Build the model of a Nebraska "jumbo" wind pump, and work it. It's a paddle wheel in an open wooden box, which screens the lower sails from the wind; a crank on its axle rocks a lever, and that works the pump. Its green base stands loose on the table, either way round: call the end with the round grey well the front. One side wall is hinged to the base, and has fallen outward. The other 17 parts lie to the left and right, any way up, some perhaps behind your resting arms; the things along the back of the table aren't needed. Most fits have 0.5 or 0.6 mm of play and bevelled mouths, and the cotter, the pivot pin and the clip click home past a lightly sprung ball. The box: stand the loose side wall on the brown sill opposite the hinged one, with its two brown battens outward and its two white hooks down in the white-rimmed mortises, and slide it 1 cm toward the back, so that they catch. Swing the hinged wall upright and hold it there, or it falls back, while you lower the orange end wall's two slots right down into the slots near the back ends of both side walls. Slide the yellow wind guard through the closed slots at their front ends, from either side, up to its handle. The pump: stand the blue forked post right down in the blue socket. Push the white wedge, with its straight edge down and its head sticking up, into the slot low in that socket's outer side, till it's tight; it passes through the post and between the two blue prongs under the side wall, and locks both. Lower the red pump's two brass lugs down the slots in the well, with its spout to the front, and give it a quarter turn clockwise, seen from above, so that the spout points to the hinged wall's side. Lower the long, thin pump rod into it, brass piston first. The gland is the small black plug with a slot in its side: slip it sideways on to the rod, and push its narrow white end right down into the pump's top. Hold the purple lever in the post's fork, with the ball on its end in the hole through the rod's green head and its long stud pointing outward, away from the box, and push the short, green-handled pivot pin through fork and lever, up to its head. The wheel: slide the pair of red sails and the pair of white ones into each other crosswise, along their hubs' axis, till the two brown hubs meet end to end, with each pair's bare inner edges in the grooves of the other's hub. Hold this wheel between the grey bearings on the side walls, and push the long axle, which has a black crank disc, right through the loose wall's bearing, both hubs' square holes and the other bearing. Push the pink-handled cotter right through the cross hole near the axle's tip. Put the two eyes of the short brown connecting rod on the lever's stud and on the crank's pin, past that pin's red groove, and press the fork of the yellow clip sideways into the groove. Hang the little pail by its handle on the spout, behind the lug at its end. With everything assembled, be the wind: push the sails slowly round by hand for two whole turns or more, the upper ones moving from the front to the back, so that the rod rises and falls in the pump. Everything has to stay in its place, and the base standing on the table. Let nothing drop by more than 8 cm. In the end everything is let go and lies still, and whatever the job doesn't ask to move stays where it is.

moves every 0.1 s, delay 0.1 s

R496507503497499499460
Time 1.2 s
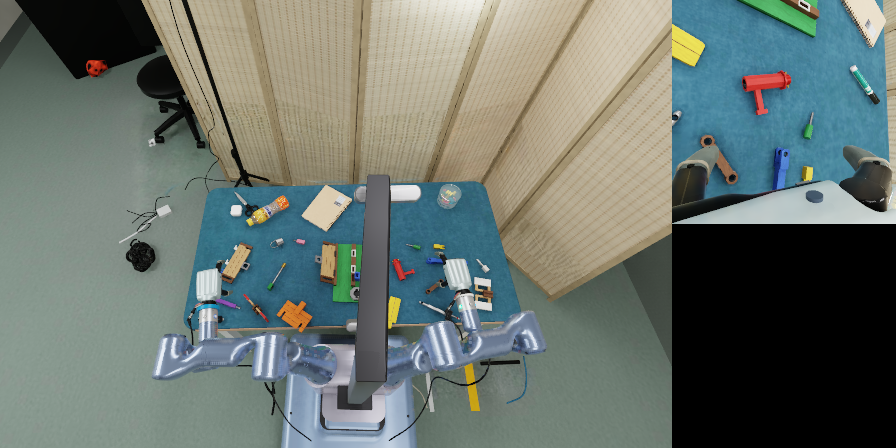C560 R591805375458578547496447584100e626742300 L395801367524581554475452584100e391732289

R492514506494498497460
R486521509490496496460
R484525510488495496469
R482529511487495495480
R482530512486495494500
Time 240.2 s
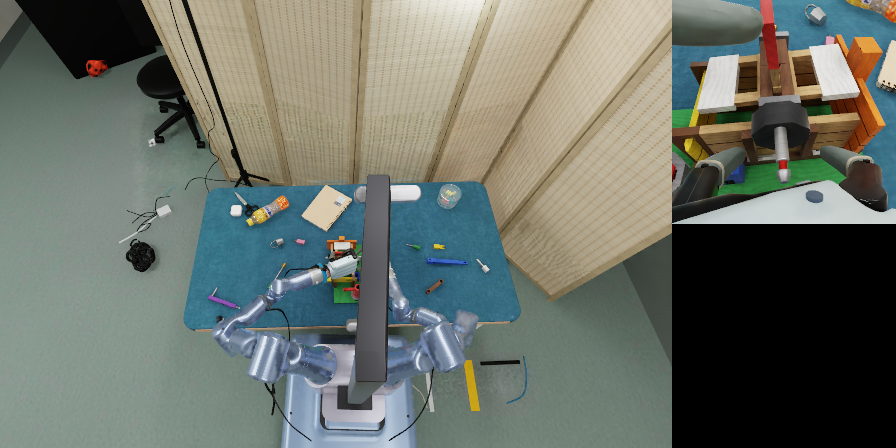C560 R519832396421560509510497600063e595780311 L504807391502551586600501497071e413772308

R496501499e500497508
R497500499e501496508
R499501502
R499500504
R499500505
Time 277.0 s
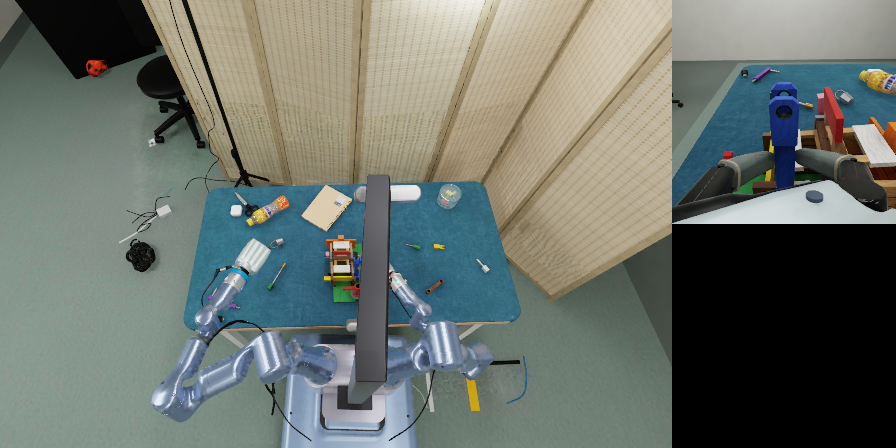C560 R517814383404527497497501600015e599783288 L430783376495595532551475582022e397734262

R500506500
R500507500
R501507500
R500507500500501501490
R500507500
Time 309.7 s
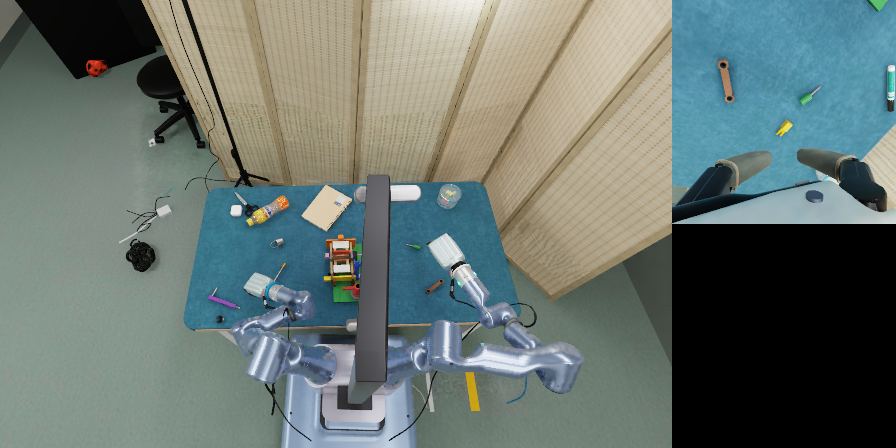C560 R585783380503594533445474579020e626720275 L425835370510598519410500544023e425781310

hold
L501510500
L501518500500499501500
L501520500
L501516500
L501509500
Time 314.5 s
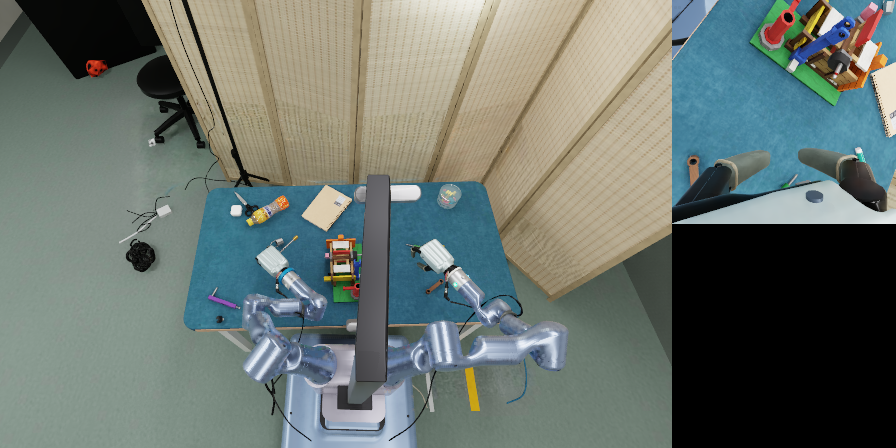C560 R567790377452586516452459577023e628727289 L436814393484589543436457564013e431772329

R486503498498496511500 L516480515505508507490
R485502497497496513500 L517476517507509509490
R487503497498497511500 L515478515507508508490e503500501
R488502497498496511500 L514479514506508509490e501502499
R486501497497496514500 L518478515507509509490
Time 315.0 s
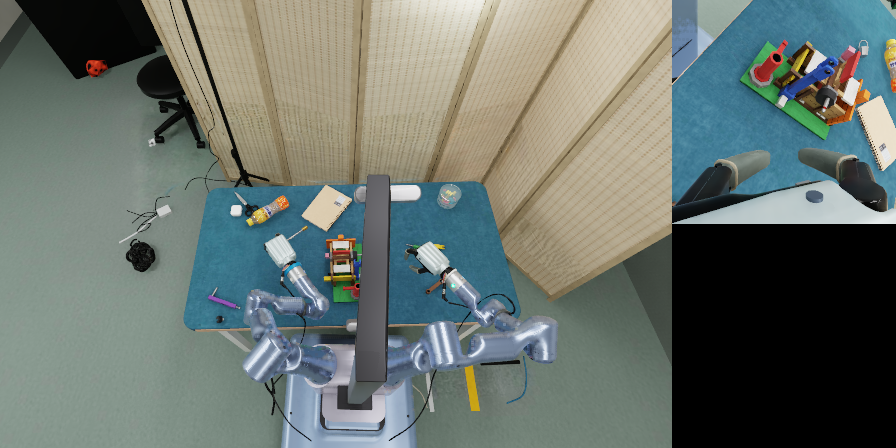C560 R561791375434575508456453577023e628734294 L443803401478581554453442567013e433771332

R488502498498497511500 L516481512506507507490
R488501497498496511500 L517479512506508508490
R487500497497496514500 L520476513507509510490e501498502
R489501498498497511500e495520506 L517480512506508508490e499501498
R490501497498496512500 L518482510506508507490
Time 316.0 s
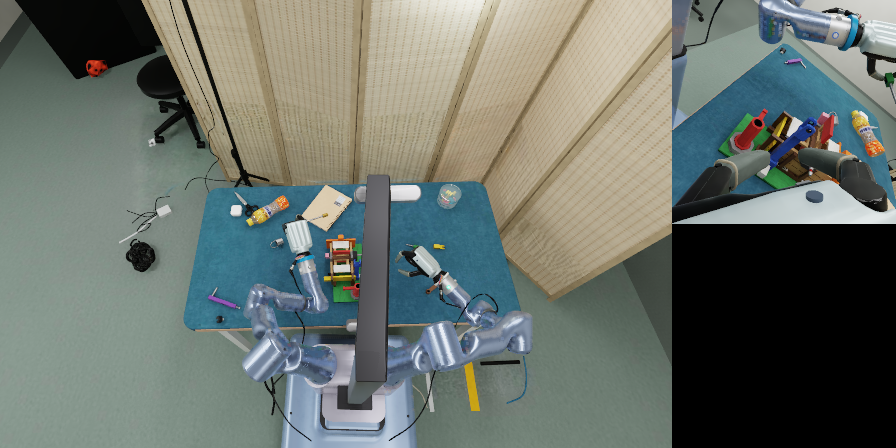C560 R551791372408539491470446579023e622751302 L461782412475560576492421560013e435767335

R492500497498497512500 L518484505506507508490
R492499497497496515500 L525480506507509510490
R493500498498497510500 L520484505506508508490
R494499499499497510500 L520484504506508509490
R495498499498496513500 L525482503508509511490
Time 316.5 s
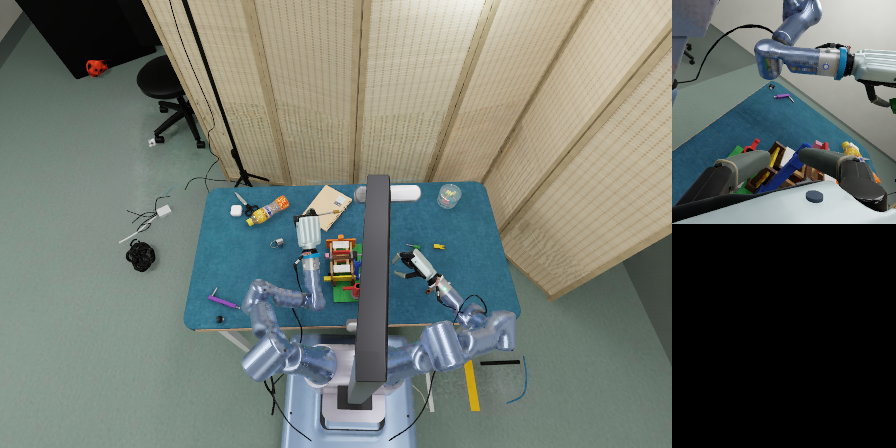C560 R548791371403516484478445580023e616762305 L472774415478547585514415551013e435764338

R495501499498497509500 L521486502506507508490e500496503
R496500499499498507500 L521487501506508508490
R498499499498498508500 L526484501507510511490
R497500500499499505500 L531482500509512514490
L532482498510512513490
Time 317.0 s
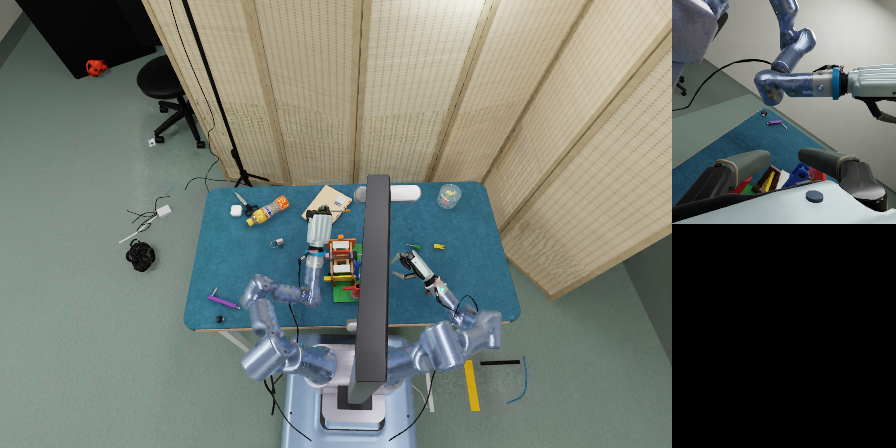C560 R547791370402502479482445581023e611768308 L483767416485534593535414538013e435760340

L531485496510512513490
L532486495509512513490
L531488494509512514490
L531488492510512513490
L530491491510512513490
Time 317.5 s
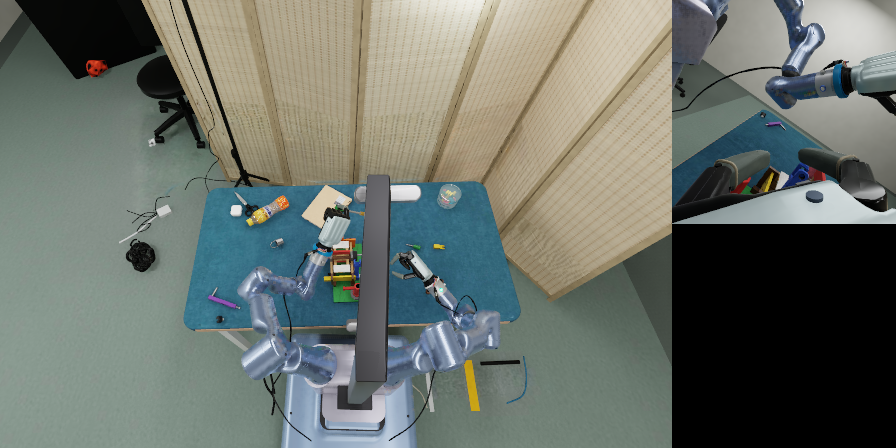C560 R546791370402501479482445581023e610769308 L499760413499517598559421514013e436753345

L530493489510512513490
L528495488510511514490
L528496487509511514490
L527497486509512513490
L526498485510512513490
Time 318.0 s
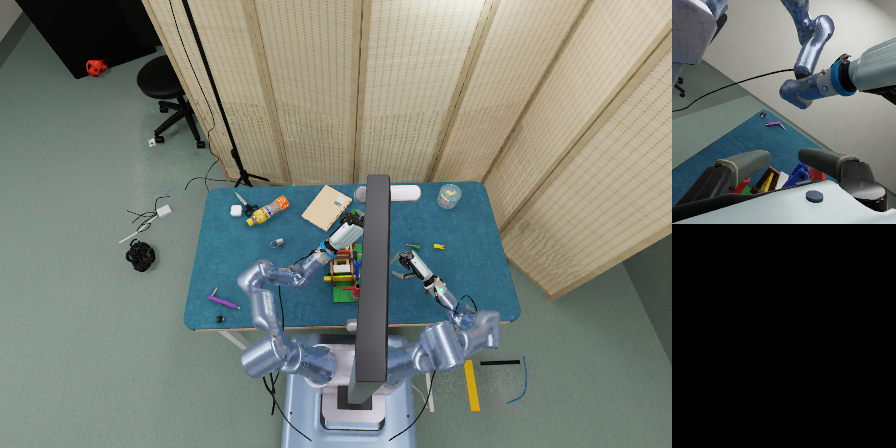C560 R546791370402501479482445581023e610769308 L515757407520503598577438486013e439745348

L524501485510511513490
L523503484509511513490
L514502490506507508490
L511502491506506507490
L512503490506507508490
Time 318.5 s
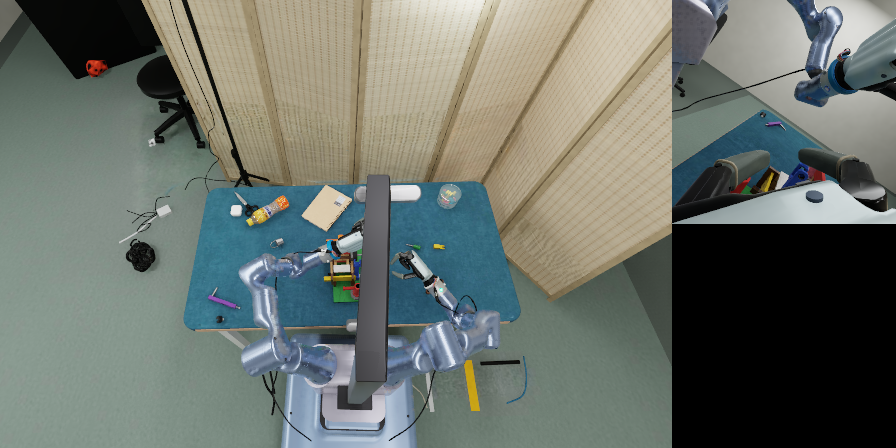C560 R546791370402501479482445581023e610769308 L524758401534496594583455468013e442740350

L513504489506508508490
L507502494504504505490
L505502495503503504490
L506503494503504504490
L506503494503504505490
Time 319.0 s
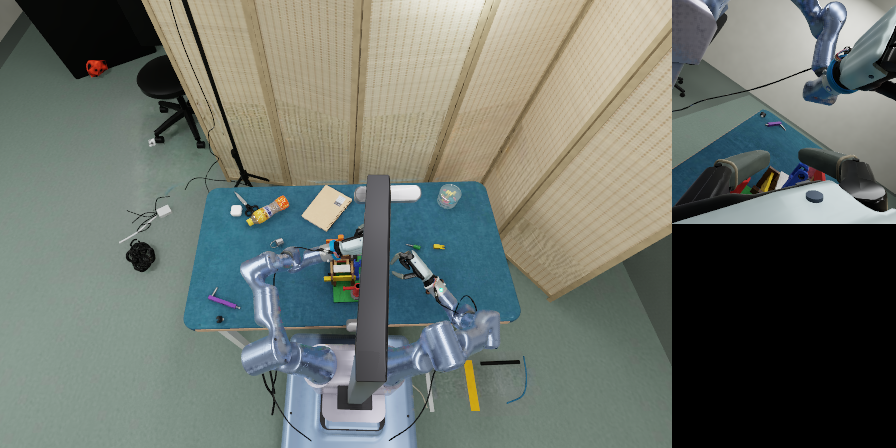C560 R546791370402501479482445581023e610769308 L528759397543494590584466457013e444737351

L505502494503503504490
L505502495503503504490
L506503494502503504490
L505503496502503503490
L502502497
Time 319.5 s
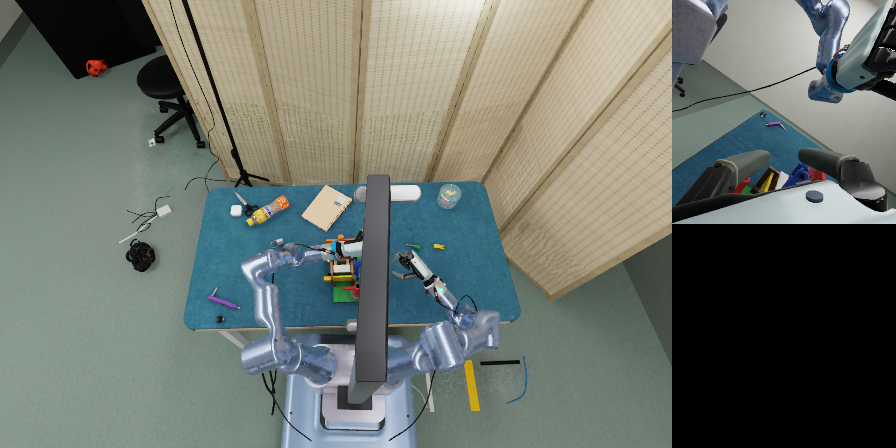C560 R546791370402501479482445581023e610769308 L531760394549493587583474451013e445735351

hold
hold
hold
L507505491504505506490
L512510484508509511490
L513511481510511513490
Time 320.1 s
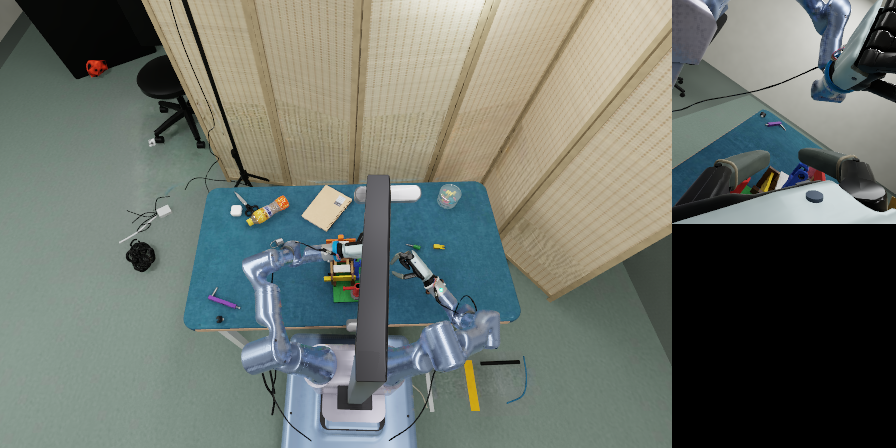C560 R546791370402501479482445581023e610769308 L533762392554493584582480446013e446733351

L512512482510512513490
L511513482510512513490
L509513481510512513490
L507514481509512513490
L506514483510511512490
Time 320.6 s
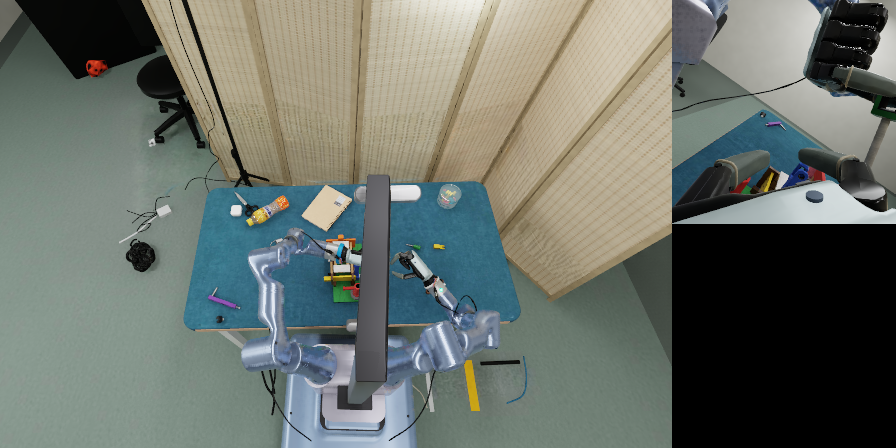C560 R546791370402501479482445581023e610769308 L538770381573497568568511427013e453727352

L505515483510511512490
L503516483510512513490
L501516484510512513490
L500516485510512513490
L499516486509511512490
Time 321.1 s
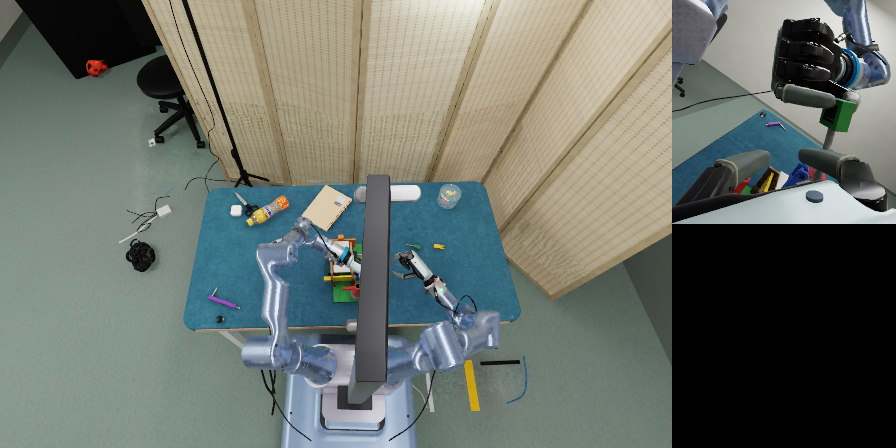C560 R546791370402501479482445581023e610769308 L540779372586505551546536419013e459722352

L499513488508510511490
L499509492506507508490
L499507495505506506490
L498507496505506506490
L498507495504505505490
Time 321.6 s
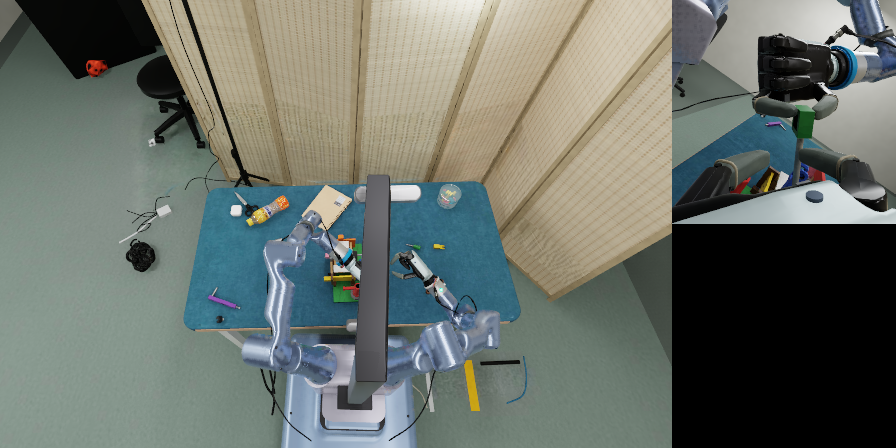C560 R546791370402501479482445581023e610769308 L539783368590513541530549418013e465718351

L499506495503504504490
L499504497502503503490
L499504497503503503490
L498505496503504504490
L498506497503504505490
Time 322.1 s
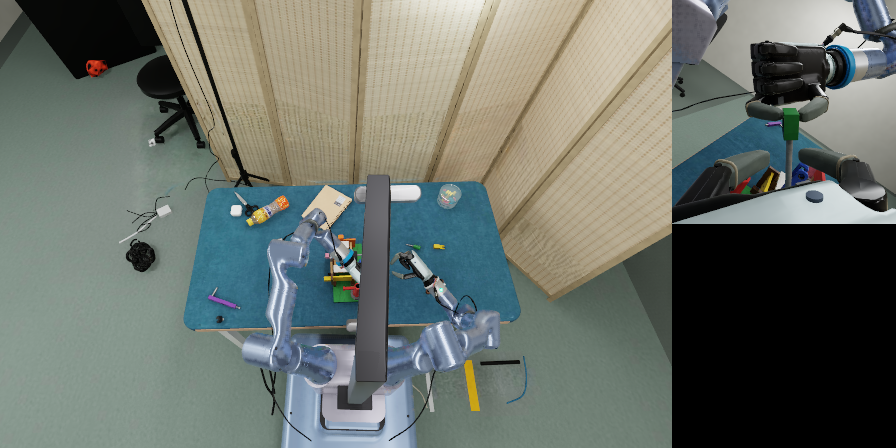C560 R546791370402501479482445581023e610769308 L538786366592517536521555419013e467717350

L500503499502502502490
hold
hold
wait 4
R492499498501499499500
R485499497501498498500
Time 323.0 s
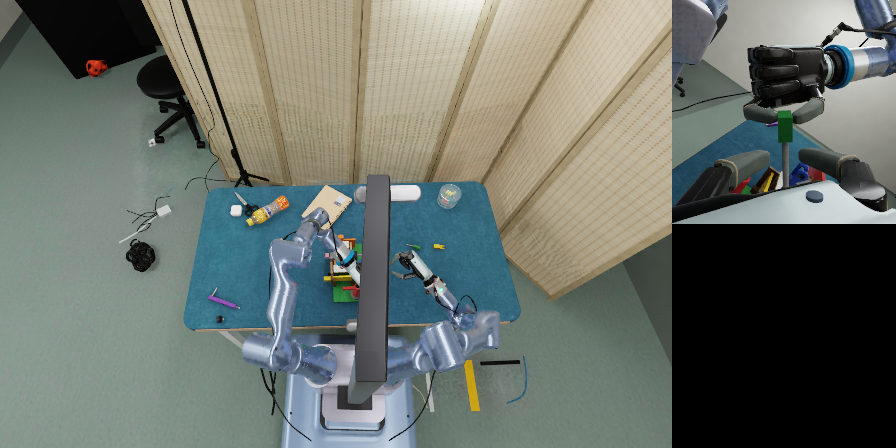C560 R546791370402501480482444581023e610769308 L538787366592519534518557420013e469717350

R484499497501498498500
R490500498
R492501498
R493501498
R492501498
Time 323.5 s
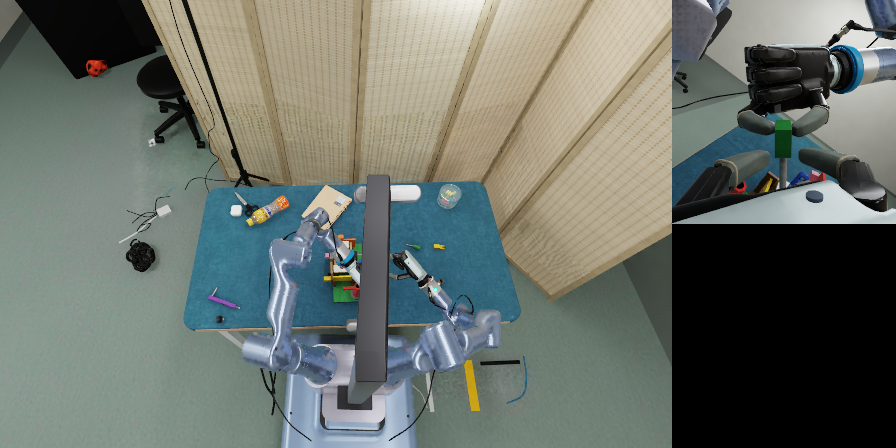C560 R540790369402504478480443580023e610769308 L538787366592519534518557420013e469717350

R492502497
R492502497
R492502498
R494501498
R497501499499499499474
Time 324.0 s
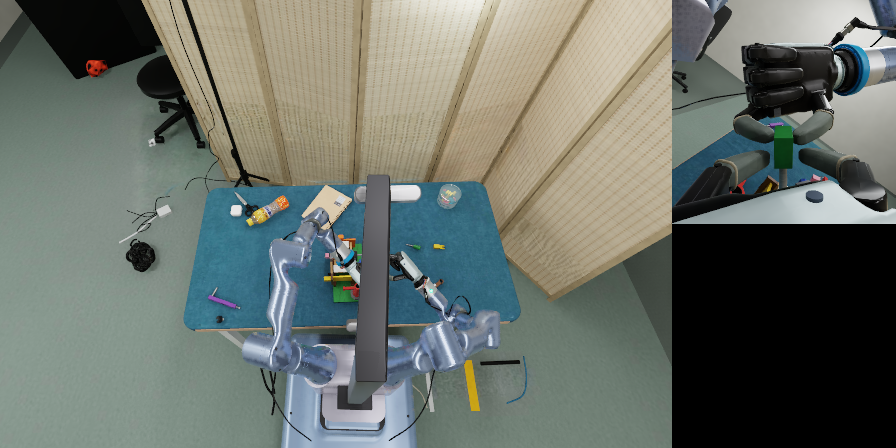C560 R536791368402504478480443580023e610769308 L538787366592519534518557420013e469717350

R499501499499499499474
R501501500500500500491
R501501500500500500491
R500501500500500500491
hold
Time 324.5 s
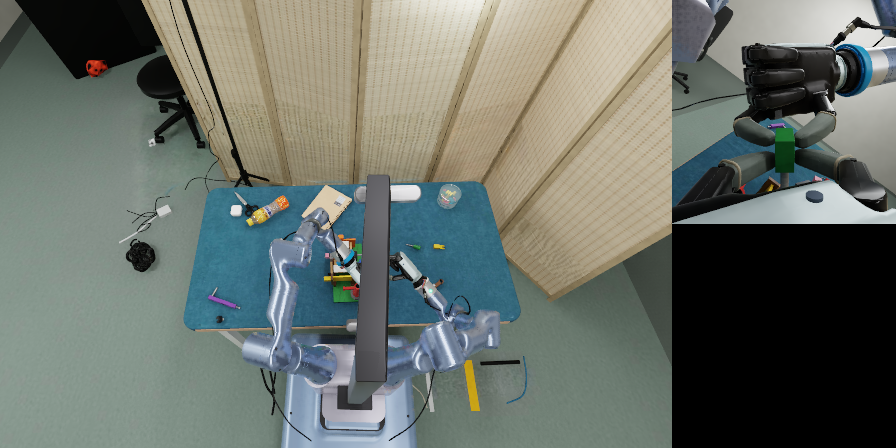C560 R536791368403504477479443580013e610769308 L538787366592519534518557420013e469717350

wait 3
L499500499500500500515
L499500499500500500515
L500500500500500500512
L500500501500500500505
hold
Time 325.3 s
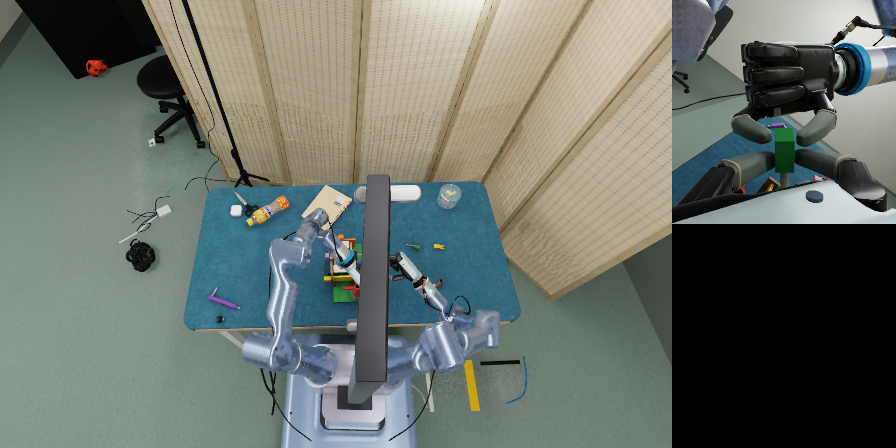C560 R536791368403504478479443580013e610769308 L538787365592519534518557420018e468716350

hold
hold
L494500500
L489498498
L490498499
L492498499
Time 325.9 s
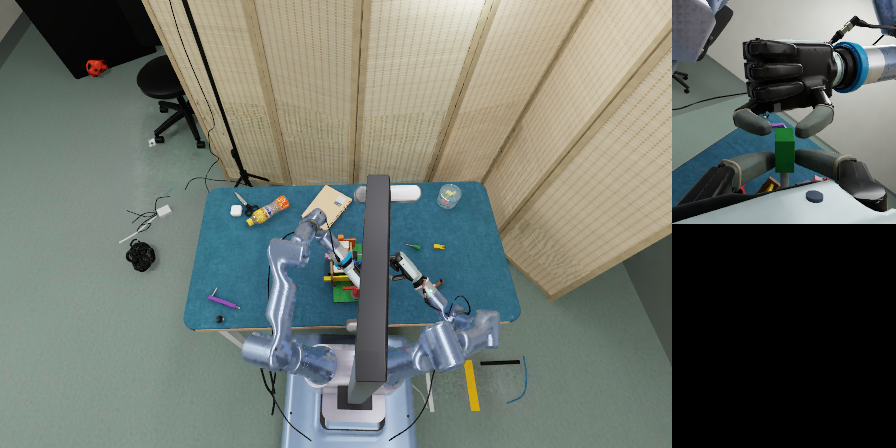C560 R536791368403504477479443580013e610769308 L535786364592519533518556419018e467715350

L492499499
L491499499
L492499500
L492499499
L492499499
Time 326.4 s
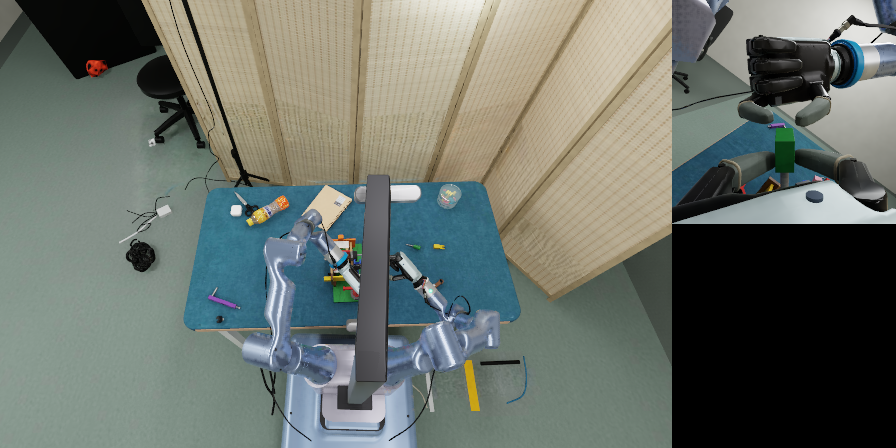C560 R536791368403504477479443580013e610769308 L532786363592519533518556419018e465713349

L493499500
L496499501
L498500501
hold
hold
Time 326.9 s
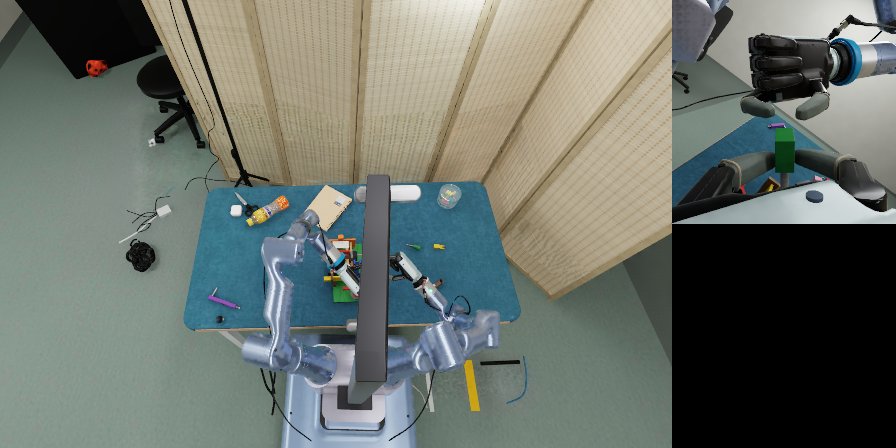C560 R536791368403504477479443580013e610769308 L530785362592519534518556419018e463711349

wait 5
L492500502497495499500
L484499503493490497500
L477499504490486496500
L475499505488485495500
L474499506488485495500
L475499505488485495500
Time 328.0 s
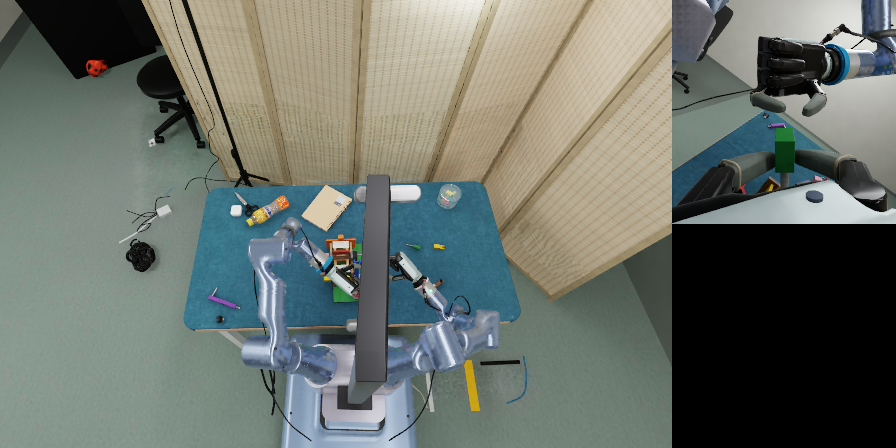C560 R536791368403504477479443580013e610769308 L520785364586520548536543417018e454711350

L475498505488484495500
L475498504488484495500
R495500501496501500491 L474498505488484495500
R490499503492503500491 L475498505488485494500
R486499503487504499491 L475498505488485494500
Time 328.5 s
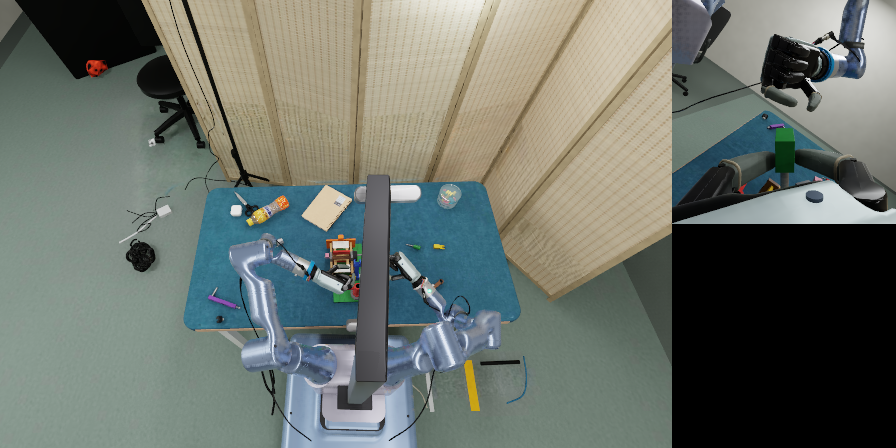C560 R534791368402503479481447583013e611768306 L507785366571525566563520425018e440714349

R483500504485505499491 L475499504488484495500
R481502502483506499491 L474499505488484495500
R481503501482506500491 L474498505489484495500
R481503498482506500491 L474498505489484494500
R481504496482506500491 L475498505488485494500
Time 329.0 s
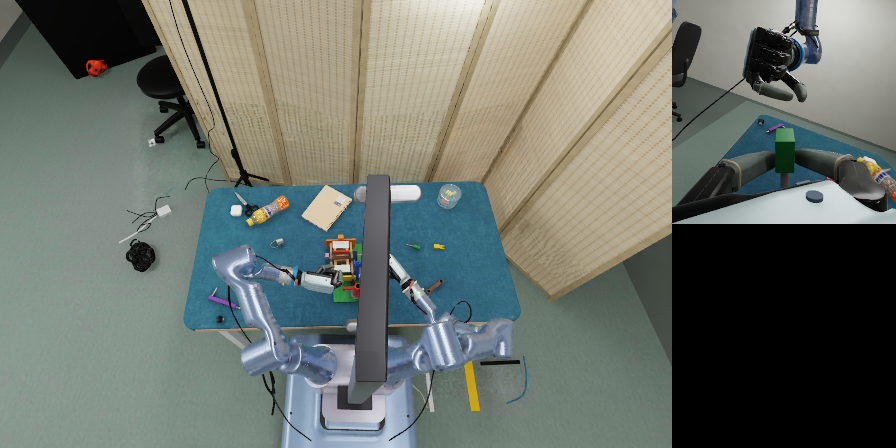C560 R524792369401502488488473596013e615766298 L494785367554533577582500443018e429717345

R483503494483506501491 L474499505488485495500
R484503493484506502491 L474498505489484495500
R487502494487505502491 L474498505488484495500
R490501495489504502491 L475499505488484494500
R496500498494502502491e491508483 L475498505489485494500
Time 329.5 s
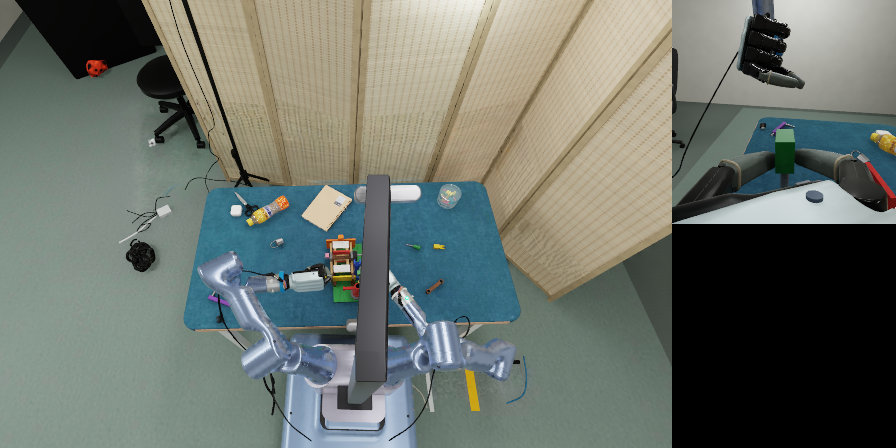C560 R516794365400502496496495600013e613770286 L483784369538545581592484465018e421718341

R499498500497501503491e495504491 L474499504488485495500
L474498505489484495500e482497486
L474498505489484495500e483496486
L474498505489484495500
L474498506489485495500
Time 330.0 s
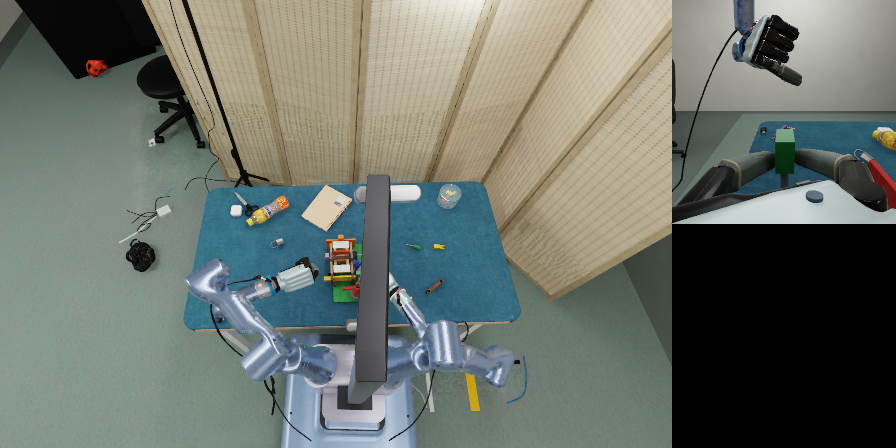C560 R516794365400499497497500600013e611772282 L470784370521558578596471496018e413718335

L474498505489485495500
L474498505489484495500
L474498505489484495500
L474498505489485495500
L474498505489485495500
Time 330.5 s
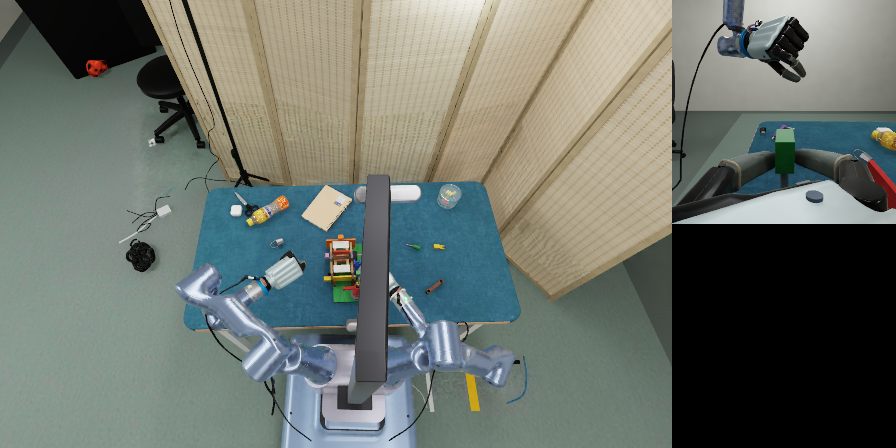C560 R516794365400499498498500600013e611772282 L457784372508572568589464527018e410714330

L474498506490484496500
L474498506490484496500
L474499505489485496500
L473498505489485496500
L475498505490486496500
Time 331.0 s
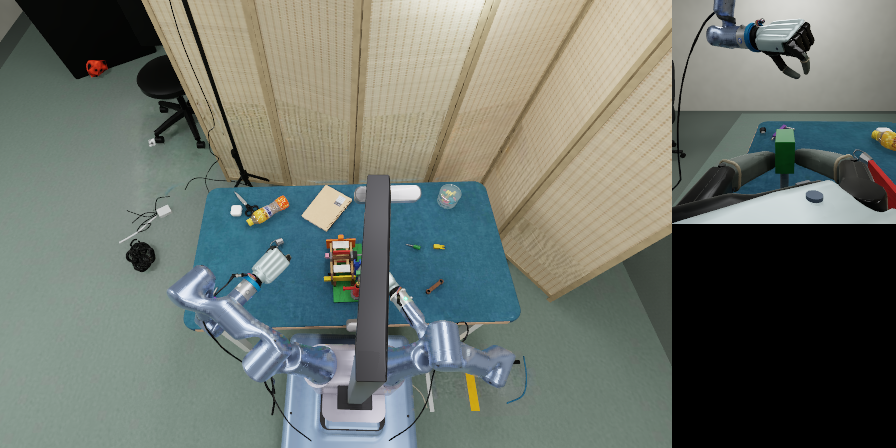C560 R516794365400499498498500600013e611772282 L445784374499585553574465557018e409708326

L485498504494491498500
L488498504495492499500
L488498503494492497500
L486498504494492498500
L489499503496494499500
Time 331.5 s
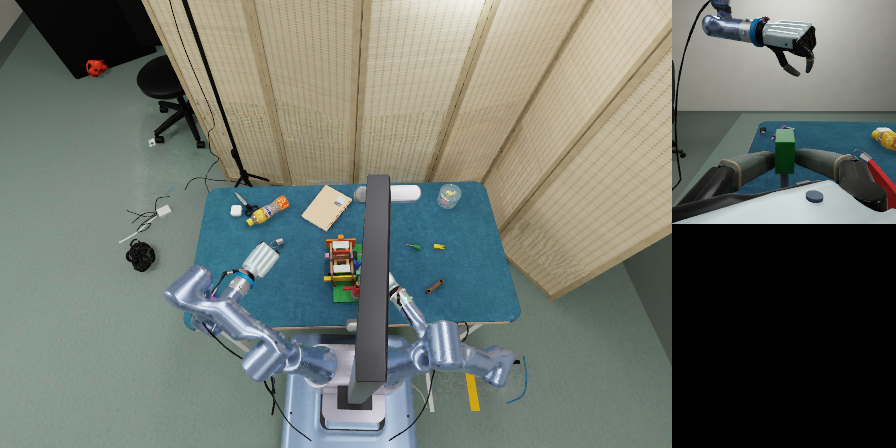C560 R516794365400499498498500600013e611772282 L436783375496591541561470573018e410701324

L492498503497496499500
L493499502497496499500
L493498503497496499500
L493499502497495498500
L492499503498495499500
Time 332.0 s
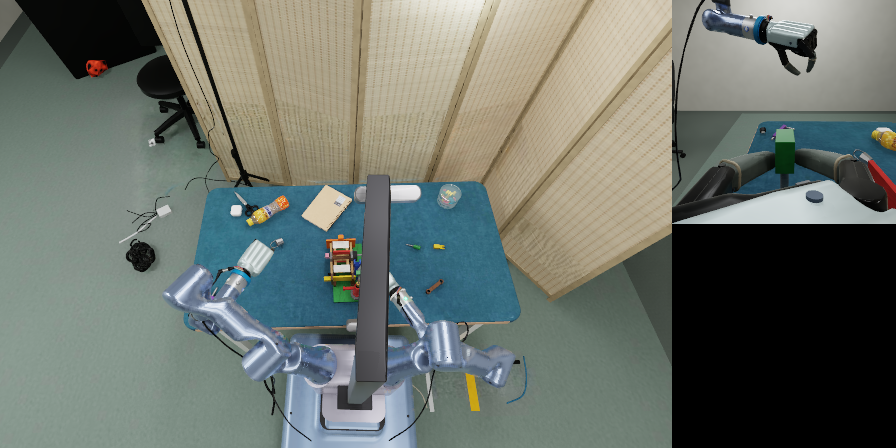C560 R516794365400499498498500600013e611772282 L432783375495594535554473580018e412697322

L495499502498497499500
L498499502e500496495
hold
hold
hold
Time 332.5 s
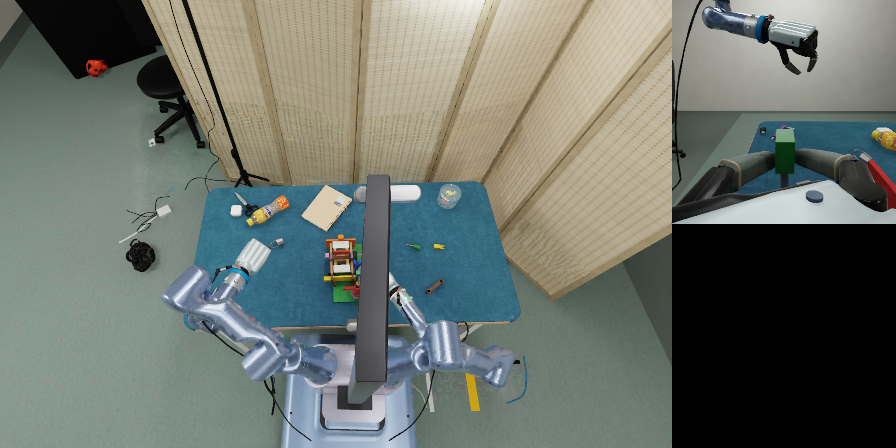C560 R516794365400499498498500600013e611772282 L430783376495595532551475583018e412695321

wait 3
R500503500
R499506500
R499509499
R499509499
R500508499
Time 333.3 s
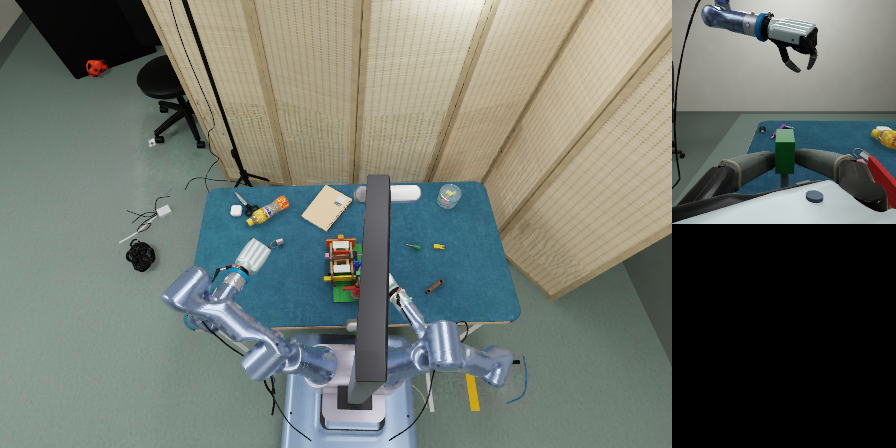C560 R516796365400499498498500600013e611772282 L430783376495595532551475582018e412695321

R500507500
R499508500
R499507499
R499504499
hold
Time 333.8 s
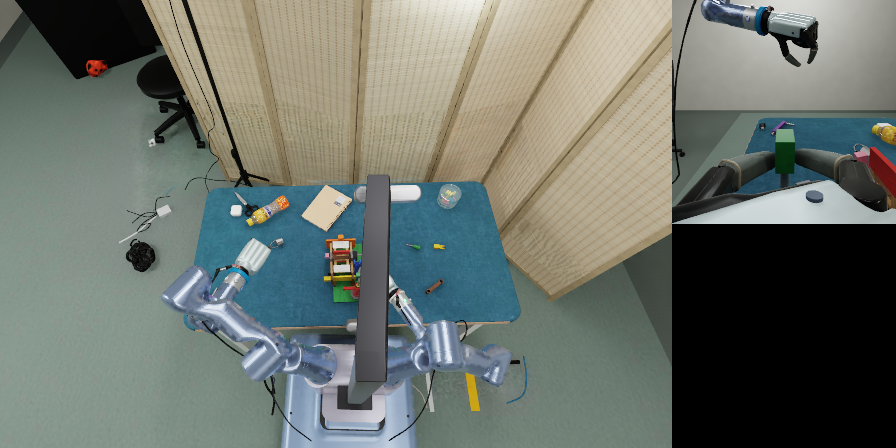C560 R516799365400499498498500600013e610773283 L430783376495595532551475582019e412695321

hold
hold
R500508500
R500515499
R499519499
R499518499
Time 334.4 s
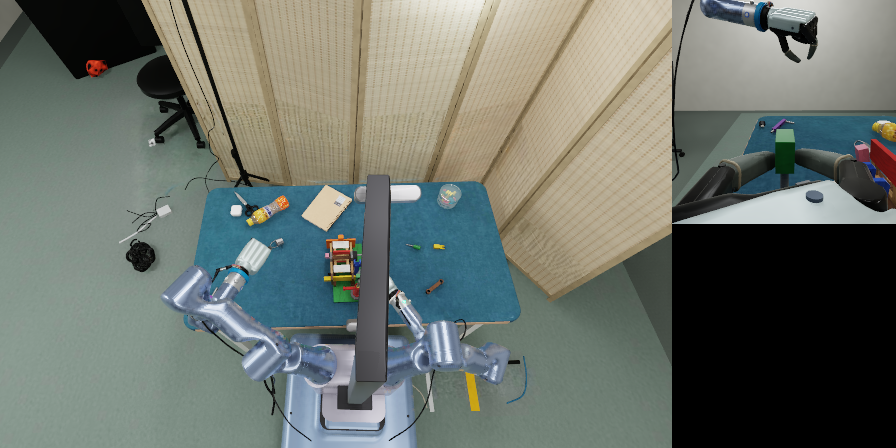C560 R516804365400499498498500600013e609774285 L430783376495595532551475582019e412695321

R499516500
R499513499
R499510499
R499506500
R500506500
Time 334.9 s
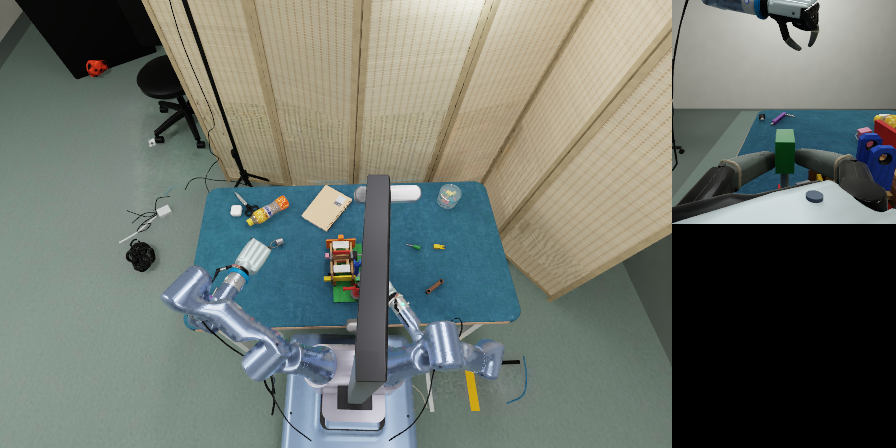C560 R516809365400499498498500600013e608775288 L430783376495595532551475582019e412695321

R500507500
R500508499
R499507499
R499507499
R499504500
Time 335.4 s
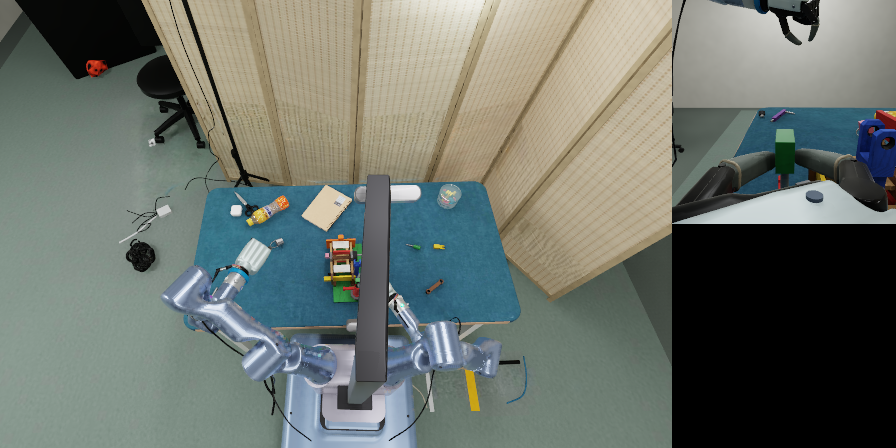C560 R516813365400499498498500600013e607776289 L430783376495595532551475582019e412695321

R500501500
hold
hold
R500500500501500500516
R500500500501500500516
R500501499500500499512
